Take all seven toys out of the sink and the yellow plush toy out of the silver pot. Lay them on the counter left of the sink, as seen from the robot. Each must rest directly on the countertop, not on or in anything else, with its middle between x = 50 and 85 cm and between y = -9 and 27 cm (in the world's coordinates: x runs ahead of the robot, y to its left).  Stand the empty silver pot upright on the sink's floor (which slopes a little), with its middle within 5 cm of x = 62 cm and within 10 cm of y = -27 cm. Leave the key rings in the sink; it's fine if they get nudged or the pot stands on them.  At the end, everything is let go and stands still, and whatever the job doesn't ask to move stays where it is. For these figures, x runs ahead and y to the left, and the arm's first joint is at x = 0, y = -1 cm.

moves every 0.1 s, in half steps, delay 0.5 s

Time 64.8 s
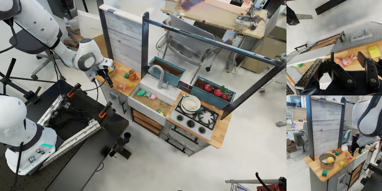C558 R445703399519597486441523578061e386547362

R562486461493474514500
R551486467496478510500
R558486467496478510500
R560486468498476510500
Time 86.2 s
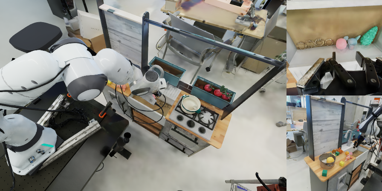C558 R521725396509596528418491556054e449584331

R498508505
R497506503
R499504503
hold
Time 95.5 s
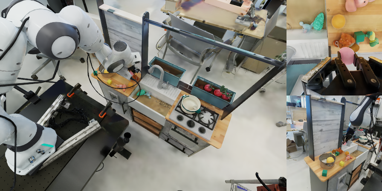C558 R481701430512594530415494552031e428560349

R470534558
R473544559499506503490
R474552566497506503490
R479546552497506503490
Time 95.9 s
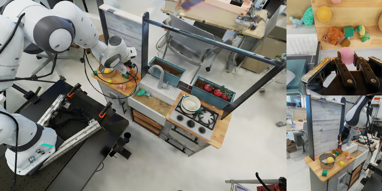C558 R475699440513594531415495552031e422561354

R482556554499506503490
R484560550499506503490
R486564549499506503490
R493550534499506503490
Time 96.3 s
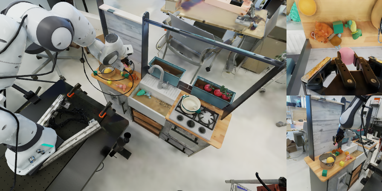C558 R469703450513594531415495552031e417567361

R497550528499506503490
R500546520499506503490
R503544516497506503490
R503538512497506503490
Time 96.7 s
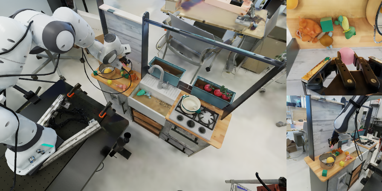C558 R465709457513594531415495552031e415573365

R503534507497506503490
R504532505499506503490
R503530503499506503490
R504530500499506503490
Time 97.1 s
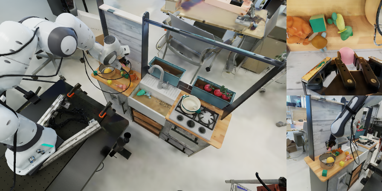C558 R463715462514594532415495552031e413581368

R504530500497506503490
R504530498497506503490
R504526498497508503490
R503520497499508503490
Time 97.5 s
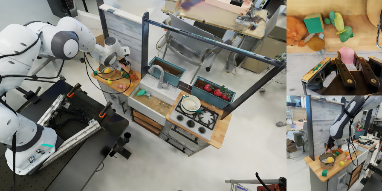C558 R463719464513594532414495552031e413586369

R505514496499506503490
R505510496499506503529
R505508496499506503529
R505510496499506503529
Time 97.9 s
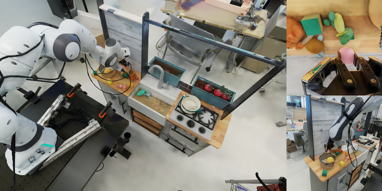C558 R463721464513594531414495552031e413588369

R504510494499506503521
R504508494499504503511
R503504497
hold
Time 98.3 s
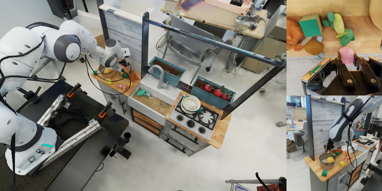C558 R463722464513594531415495552035e413589369

hold
hold
hold
hold
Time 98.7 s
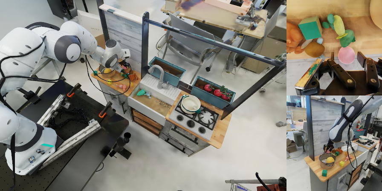C558 R463724464513594531416494554060e413590369

hold
hold
hold
hold
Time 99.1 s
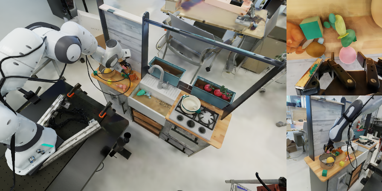C558 R464724464513594531417494555060e413590369

hold
hold
hold
R499468487
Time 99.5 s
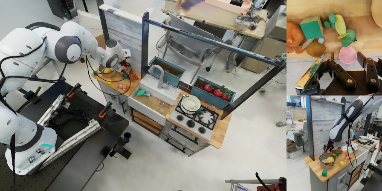C558 R464724464513594531416494554060e413590369

R498436475
R509406440
R517384408
R526398387
R526418378497494499500
R524440377497492499500
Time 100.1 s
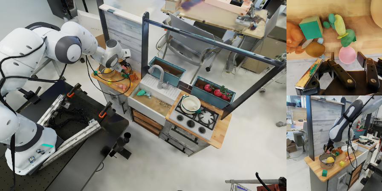C558 R464723464513594531416494555060e414589368

R510460402497492499500
R513470408497492499500
R517474412498492496500
R525476407500492496500
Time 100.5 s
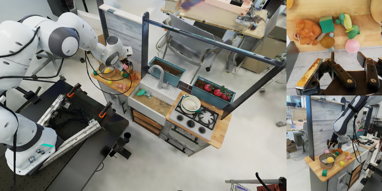C558 R469711456513594531418493556060e417577364

R521478422500494496500
R528480418500494496500
R533480419498494496500
R539482414500494496500
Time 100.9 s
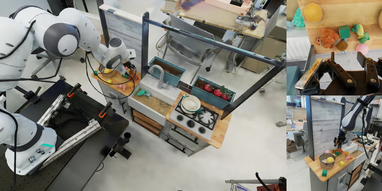C558 R474707443512595530417493556060e423567357

R530482427501494497500
R536484426501494497500
R540486426500492496500
R548486423500492496500
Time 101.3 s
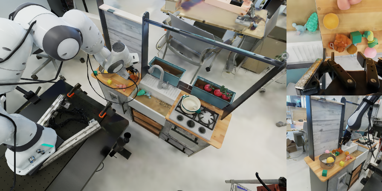C558 R480706432512595530417493555060e428564351

R538486436498494496500
R539500440498494496500
R540512441498494496500
R544526440499492498500
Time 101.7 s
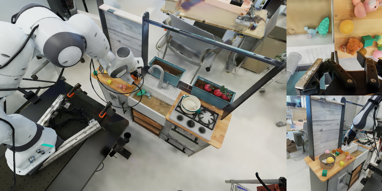C558 R488706421512595530417493555060e435563343

R533526451499492498500
R537544458500494500500
R540556466499494498500
R543564473499494498500
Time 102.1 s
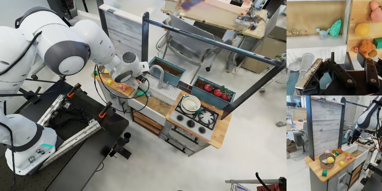C558 R497706412513594530416494554060e439563337

R540562476501494497500
R533560486501494497500
R528552495502494499500
R522546501501494497500
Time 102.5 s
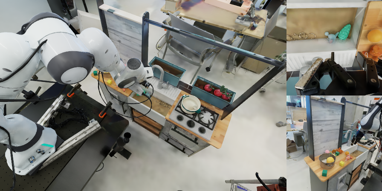C558 R502709404513595530416494554060e443566332

R519538505501494497500
R515532504499494498500
R514528503499494498500
R513526501499494498500
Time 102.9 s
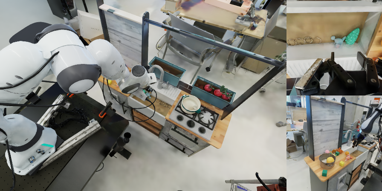C558 R507718400513595530416494554060e447573330

R513526499499494498500
R512526497499494498500
R510522498499494498500
R506516499499494498500
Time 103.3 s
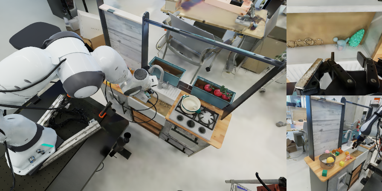C558 R509723400513594530416494554060e449579330

R504512500499494498500
R503508501499494498500
R500506500499494498500
R500506500499494498500
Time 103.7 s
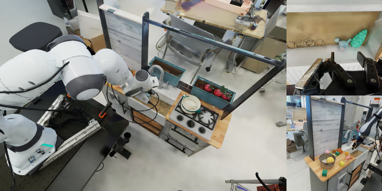C558 R511725400513594530416494554060e449581330

R500506500
R500504500
hold
hold
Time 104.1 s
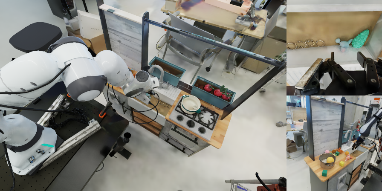C558 R511726400513594530416494553060e449583330

hold
hold
R503526512
R505552522
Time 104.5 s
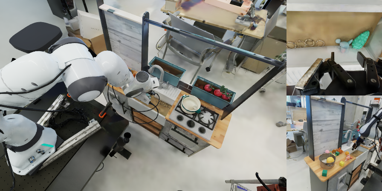C558 R511727400513594530414495551060e450583330

R509578531
R513596536
R515584530
R519578529
R522570526
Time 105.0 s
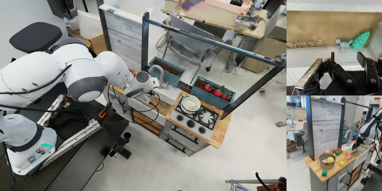C558 R511728400512594530414495551060e450585330

R523558523
R522552521
R520542517
R517536514
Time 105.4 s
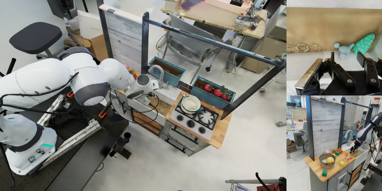C558 R511739404511594531414493551060e449596333

R517524508
R515514504
R521506498
R523504492
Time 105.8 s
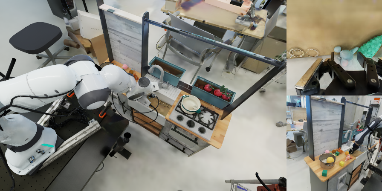C558 R512748407511594531415493551060e448606334

R520502491
R519502490
R519504488
R521504487
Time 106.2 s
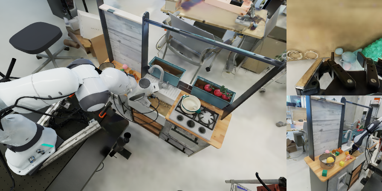C558 R514751408512594531415493552060e446611335

R522504486
R521504487
R517504488
R510504493499498498525
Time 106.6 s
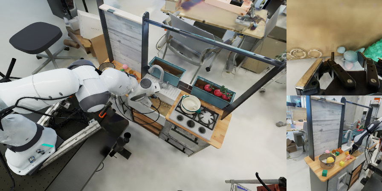C558 R516751407512594531415494552060e446612334

R506504498499498498525
R503502501499500498521
R503502501499500498512
hold
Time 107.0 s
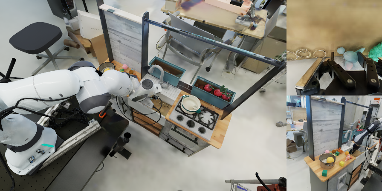C558 R519751405512594531415494552060e447613333

hold
hold
hold
hold
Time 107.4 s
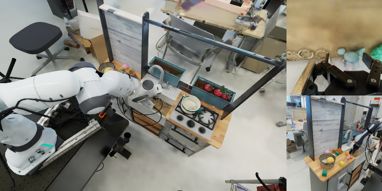C558 R519751404512594531414494551085e447613333

hold
hold
hold
hold
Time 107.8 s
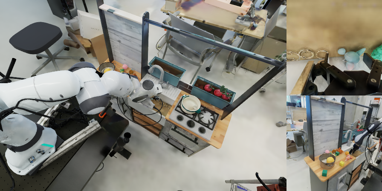C558 R520751404512594531414495551085e447614333

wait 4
R495502509499504498496
R492506517499508498500
R490508522498508496500
R488508523498508496500
R494506516500506496500
R499504507
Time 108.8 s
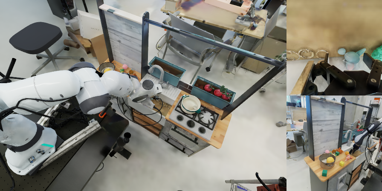C558 R520751404513594530414495551084e446614333

R504502498502504499460
R505502496501504502460
R505502496501504502460
R503502497501504502460
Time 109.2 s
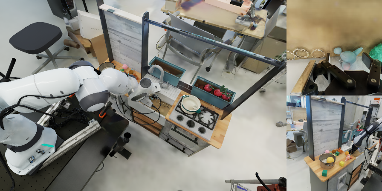C558 R518752407515595529415497553080e445614336

R499502498501502502460
R493504499501502502460
R488508498502500504463
R489510494500500504473
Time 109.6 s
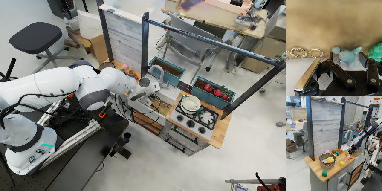C558 R518752408516594529416498554062e444615337

R489510494499500503474
R489508494499500503474
R489508494499500503474
R489508494
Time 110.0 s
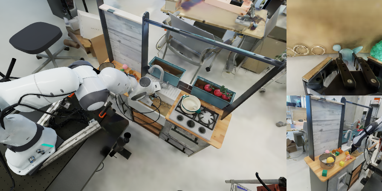C558 R519751408517594529416499555026e444615337

R490508496
R490506496
R490506496
R483488490
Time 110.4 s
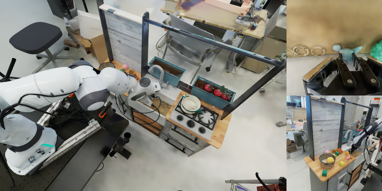C558 R519752408517594529417498555025e444615337

R476468484
R461432475
R450398465
R445366458
R447338457
R458360468
R456364469
R454368469
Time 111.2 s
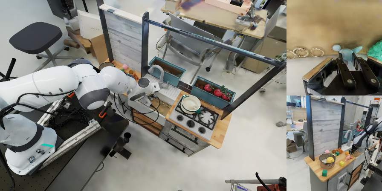C558 R516750406517594529417498555025e445608337

R462396477
R472418486
R483440492
R491454499
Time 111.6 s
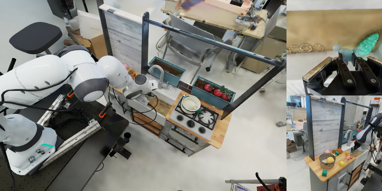C558 R512737402516594528416498555025e447593336

R497460503
R501462506
R503464507
R502472504
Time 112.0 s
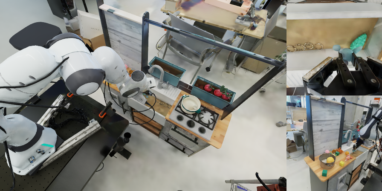C558 R507727399515595527416498555025e447581334

R501484502
hold
R500504500
R500508500
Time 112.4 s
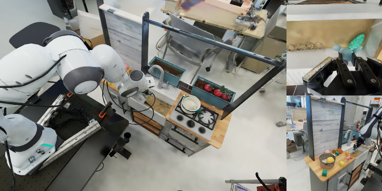C558 R506725398516595528416498555025e447578333

R503508501
R503506503
R503506503
R503506503
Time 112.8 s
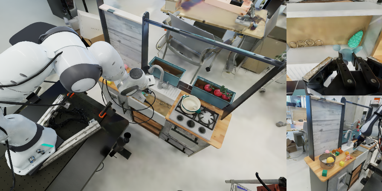C558 R506721399516594529417498555025e446575333

R503506503
R503506503
R503506503
R504504505
R506504504
R506502504
R503502503
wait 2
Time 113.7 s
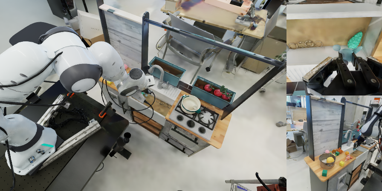C558 R506722398516595528417497555025e446575333

hold
hold
hold
R495468493
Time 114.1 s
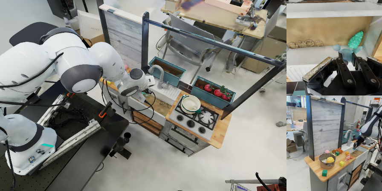C558 R506722399516594529416498555025e447576333

R491436489
R472398490
R452366490
R431380508
R414406522
R403436533495498504490
R420462521495498504490
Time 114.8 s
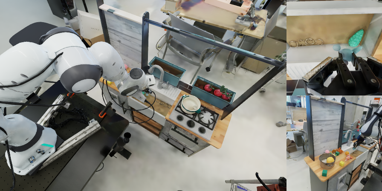C558 R507720400517594529417498555025e446574333

R428476524
R437482527
R435484536496504500490
R448484526496504500490
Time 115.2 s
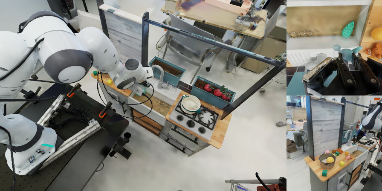C558 R502705405518593531416498555025e442563333

R446484532
R448482535
R447482544
R460482533
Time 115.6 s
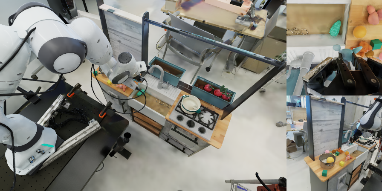C558 R490703414516594532415496553025e436559339

R459484541
R461486547
R456486556
R466490543
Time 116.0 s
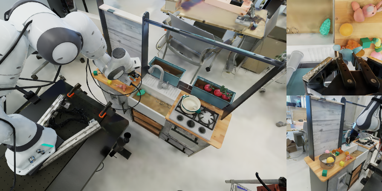C558 R483703421515594531415496553025e431559344

R464494548
R464498552
R461500562
R469502550
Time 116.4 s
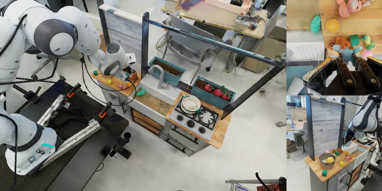C558 R475702431516593532415497553025e425559351

R469504555
R469506559
R466506569
R475504554
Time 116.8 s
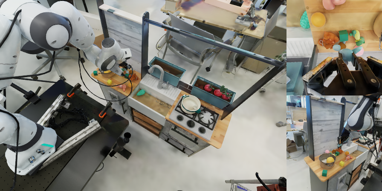C558 R469701439517593532415497553025e419559356

R473506559
R472508562
R468510572
R475510559
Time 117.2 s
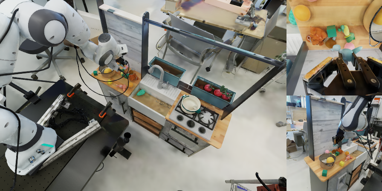C558 R462700450516594531415497553025e413562361

R472520562
R473530564
R470536572
R480530556
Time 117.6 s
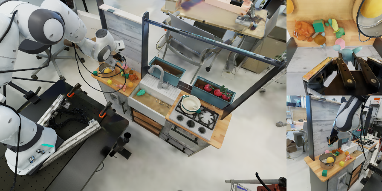C558 R456701459516594531415497553025e408566366

R489550540
R500566522
R507572512
R509570507
